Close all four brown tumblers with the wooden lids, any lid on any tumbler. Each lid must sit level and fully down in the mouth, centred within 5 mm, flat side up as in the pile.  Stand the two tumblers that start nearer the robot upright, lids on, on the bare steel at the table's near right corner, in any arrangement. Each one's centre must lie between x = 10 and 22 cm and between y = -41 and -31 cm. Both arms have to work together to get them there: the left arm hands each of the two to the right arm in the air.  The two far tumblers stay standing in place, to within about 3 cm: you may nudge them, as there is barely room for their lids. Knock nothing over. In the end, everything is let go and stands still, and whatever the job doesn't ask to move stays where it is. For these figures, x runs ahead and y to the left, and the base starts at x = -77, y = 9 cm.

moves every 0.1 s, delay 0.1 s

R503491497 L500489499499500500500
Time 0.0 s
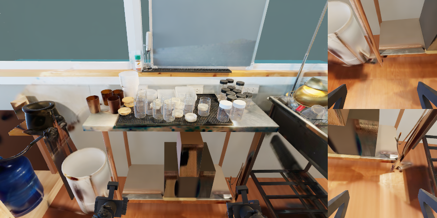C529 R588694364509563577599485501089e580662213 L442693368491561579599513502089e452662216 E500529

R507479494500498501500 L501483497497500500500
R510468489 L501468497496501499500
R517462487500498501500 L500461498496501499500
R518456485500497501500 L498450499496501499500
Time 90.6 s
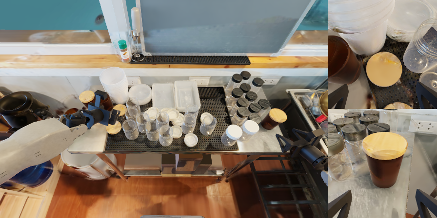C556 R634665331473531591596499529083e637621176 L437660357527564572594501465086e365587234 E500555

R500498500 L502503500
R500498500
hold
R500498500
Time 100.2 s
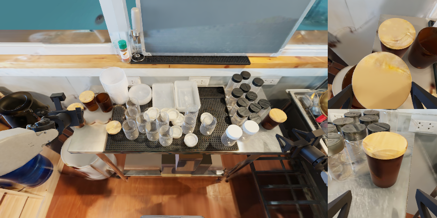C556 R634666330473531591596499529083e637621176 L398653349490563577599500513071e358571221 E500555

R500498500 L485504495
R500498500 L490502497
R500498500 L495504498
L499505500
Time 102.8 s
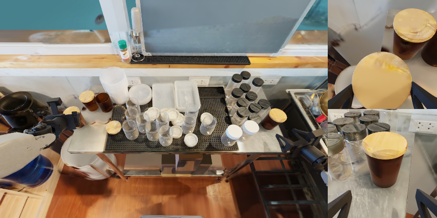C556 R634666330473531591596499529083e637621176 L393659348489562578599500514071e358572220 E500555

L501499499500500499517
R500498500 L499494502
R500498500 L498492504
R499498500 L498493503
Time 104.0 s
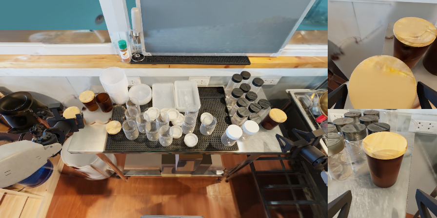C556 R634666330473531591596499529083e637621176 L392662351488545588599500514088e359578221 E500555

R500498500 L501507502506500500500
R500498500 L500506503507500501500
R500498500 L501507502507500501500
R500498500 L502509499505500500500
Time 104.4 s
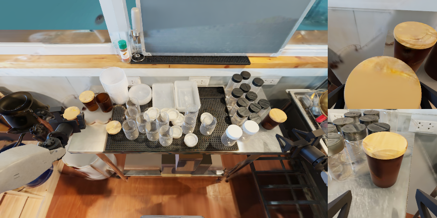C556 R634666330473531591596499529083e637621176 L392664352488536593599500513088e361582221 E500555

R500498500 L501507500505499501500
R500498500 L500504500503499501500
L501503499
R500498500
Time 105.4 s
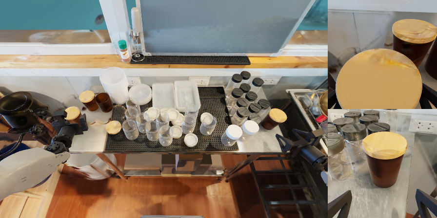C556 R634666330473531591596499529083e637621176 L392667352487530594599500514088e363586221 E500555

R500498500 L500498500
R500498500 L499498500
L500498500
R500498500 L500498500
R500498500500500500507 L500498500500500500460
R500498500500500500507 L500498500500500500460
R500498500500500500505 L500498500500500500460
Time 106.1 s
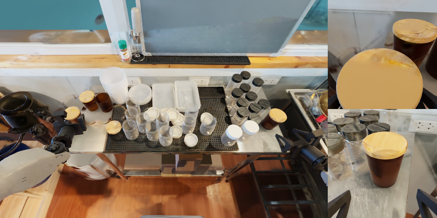C556 R634666330473531591596499529087e637621176 L392667352487530594599500514071e363586221 E500555

R500498500 L500498500500501500460
L500498500500501500460
L500498500500500500460
R494496499500498500500 L500491501
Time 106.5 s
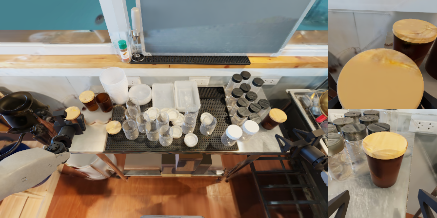C556 R634666330473531591596499529089e637621176 L392667352487530594599500514068e363586221 E500555

R487493498500496500500 L500483502
R481491496500493500500 L505477501500502500490
R478490496500492500500 L511472501501505500490
R477490495500492499500 L517472501502508500490
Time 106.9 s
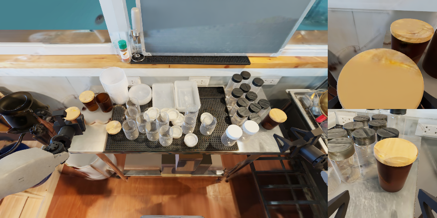C556 R628662330466531589593499536089e639620176 L394664351489532594599499512068e361583221 E500555

R476490495500492499500 L522474502502509500490
R477491495500492500500 L523475501501510501490
R477491496499492500500 L525475501501510501490
R477491496499492500500 L524475501502510500490
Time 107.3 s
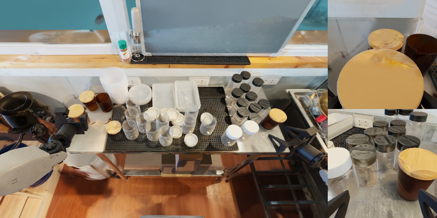C556 R620659329458530586590499544089e641618176 L403658350500533595600499500068e360579220 E500555

R477490496500491500500 L524475501502509500490
R477490496500491500500 L524476501501509501490
R477490497500492499500 L525475502501510501490
R477489498500492499500 L525475502502510500490
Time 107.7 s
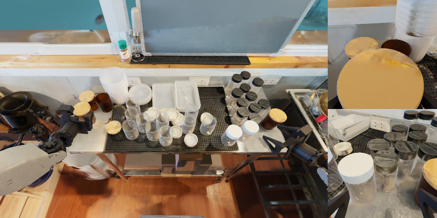C556 R611657327449531580584500554089e643616177 L412652349512533594599499487068e359576219 E500555

R477489498500492500500 L525475502502510500490
R477488499500492500500e502499507 L526477501502510500490
R477487500500492500500 L526477501502510500490
R477488501500492500500 L526478501502510500490
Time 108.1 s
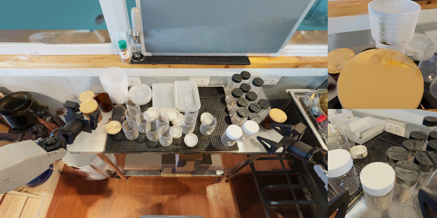C556 R602653326440531574578500563089e645615180 L423646348525532591597499474068e358574220 E500555

R477488501500492499500 L527479501501511500490
R478487502500492499500 L527480500501511500490
R478486502501492500500 L527480501502510500490
R478487503501492500500 L528481500502510501490
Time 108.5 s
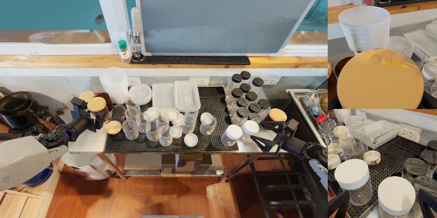C556 R593650326433531567570500571089e646615184 L433642347538532587592499460068e358573221 E500555

R478488504500492500500 L529482500502511500490
R478488504500492499500 L531483500502512499490
R479486505501493499500 L531484501502511499490
R478487505501493500500 L531486500502511500490
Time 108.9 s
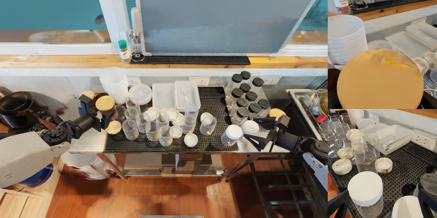C556 R583646327425531559562500579089e648615190 L445638345552532579584499446068e359575222 E500555

R477488505500493500500 L532486500502511500490e505514505
R478488505501493500500 L531486500501511499490e506515505
R479487505501493499500 L532491497501511499490
R478488505501493499500 L533499492499511500490
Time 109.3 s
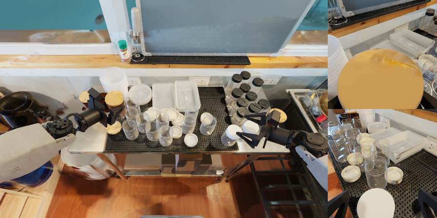C556 R574643329420531551554500584089e648617197 L456634345563531571575500433068e361580225 E500555

R477489505501493500500e494507518 L532493497500511499490
R478489506501494500500e493508518 L531488500502511499490
R478489506501494500500 L530485503503510499490
R476490504500493500500 L531488501502510499490
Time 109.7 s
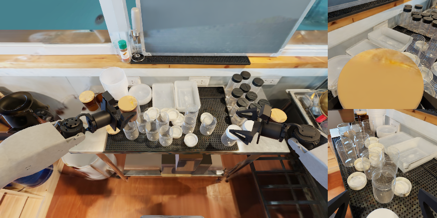C556 R565640330415531543545500589089e647619203 L469634342573532560564499423068e364586228 E500555

R477489506500494500500 L532489500501511499490
R478488507501495500500 L531490500501511500490
R478490506501494500500 L531489500501510500490
R477492505500494500500 L531489501502510499490
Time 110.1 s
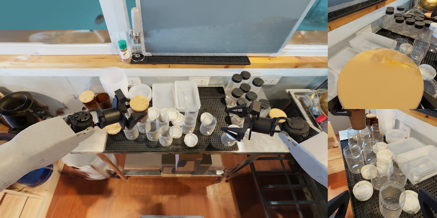C556 R557638331412531537539500592089e645621210 L479633341581532550553499415068e367591233 E500555

R478491506501495500500 L531489501502510499490
R478489506501494500500 L531490501501510499490
R477491505500494500500 L531489501501510499490e517518517
R477491506500495500500 L531489501502510499490e518518517
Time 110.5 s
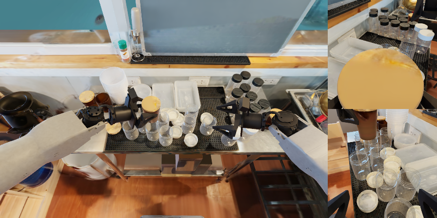C556 R548636332410531529531500595089e641624217 L491632339587532538540499408068e372597239 E500555

R477490506501495500500 L532490500502510499490
R477491506501494500500 L532492498501510499490
R478491506501494500500 L530490500501510499490
R486492505501497500500 L520491502501506499490
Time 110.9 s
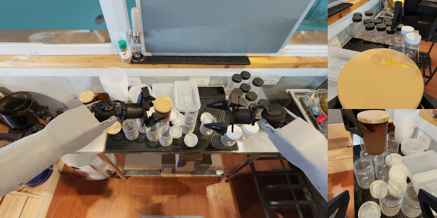C556 R538634333408531522523500597089e638627224 L502632338592531525527499404068e378603245 E500555

R489494504500498500500 L516491503502504500490
R489497502500498500500 L515493501501504500490
R488498502500498500500 L514493501501505500490
R489496503500498500500 L514493501501505499490
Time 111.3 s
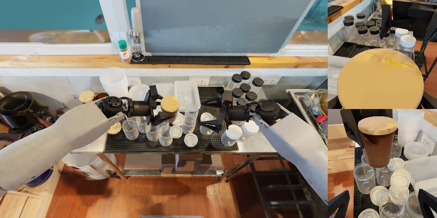C556 R533633334407531519520499598089e635628228 L509631338593531519520499402068e382606249 E500555

R493497502 L509494502501503500490
R496498502 L508493503
R496500502 L507494502
R494501501 L509494502
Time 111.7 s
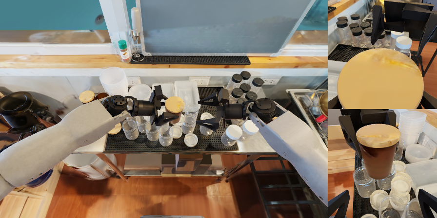C556 R531632335407531518519499598089e633629230 L512631337594531516517499402068e384608251 E500555

R493501501 L509494503
R494500501 L508493503
R497499502 L505493503
R499499502 L502494503
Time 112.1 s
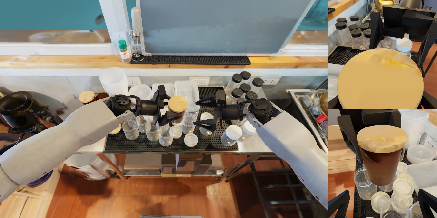C556 R529633335406531517518500598089e632630231 L514631337594531516517499401068e386609253 E500555

R500499502 L501494503
L500495502
L500495502
L500496501
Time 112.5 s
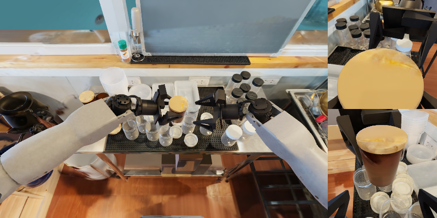C556 R529633335407531517518500598089e631630231 L515631338594531516517499401068e386609253 E500555

L500496501
L500497500
L500498500
L500497501
R500498500 L500498500
L500498500
L500498500
R500498500
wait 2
L500498500
hold
R491501501
R482503502 L500498500
R474504502 L500498500
R474503503
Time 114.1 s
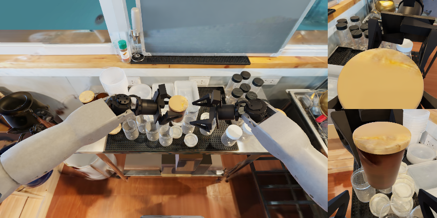C556 R523636336407532517518500598089e628631233 L515630338594531516517499401068e386609253 E500555

R484500504 L500498500
R487500504500500501500 L500498500
R486501503 L500498500
R486502503 L500498500
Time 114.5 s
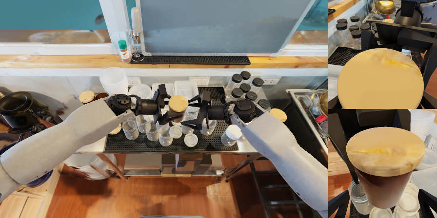C556 R517637337407531517518500598089e624634235 L515630338594531516517499401068e386609253 E500555

R488500502
R490499501 L500498500
R493499503
R493500502
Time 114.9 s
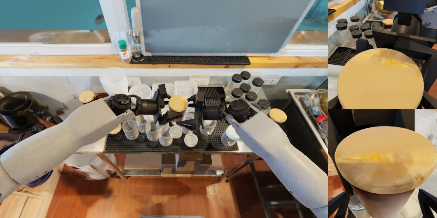C556 R513638337406531517518500598089e621635236 L515630338594531516517499401068e386609253 E500555

R492500501
R492499501
R495499501
R498498501 L500498500
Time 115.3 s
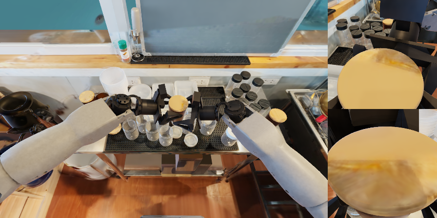C556 R510639338406531517518500598089e619636237 L515630338594531516517499401068e386609253 E500555

R500498501 L500498500
R500498501
R500498501 L500498500
R500497500
R500498500
R500498500
hold
R500498500
R500498500 L500498500
R500498500
R500498500 L500498500
R500498500
R500498500500500500460
R500498500500500500460
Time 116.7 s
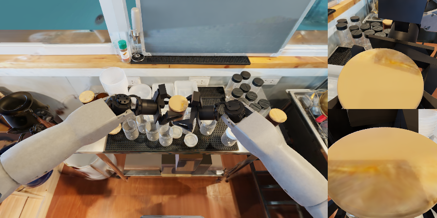C556 R510639338406531517518500598076e619636238 L515630338594531516517500401068e386609253 E500555

R500498500500500500460 L500498500
R500498500500500500460
R500498500500500500460
R500498500500500500460
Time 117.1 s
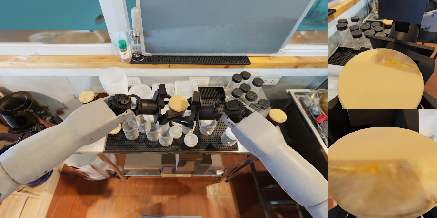C556 R510639338407531517518500598062e619636238 L515630338594531516517500402068e386609253 E500555

R500498500
R500498500
R500498500
R500498500
R500498500
R500498500
R500498500
R500498500
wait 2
R500498500
R500498500
hold
R500498500 L500498500500501500521
R500498500 L500498500500501500521
L501498499500501500520
